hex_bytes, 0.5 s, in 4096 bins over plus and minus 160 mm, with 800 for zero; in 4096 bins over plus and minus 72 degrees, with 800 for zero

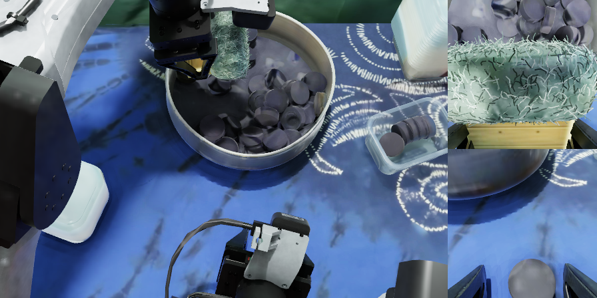R 93 696 189, 18 50 85, 97 3 -23, 58. L -1 562 389, 26 97 0, 5 -2 -100, 68. Camera 715, 5 91 41, 100 -5 0

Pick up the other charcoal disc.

7FC801801800800800D0F800800800800800800B77
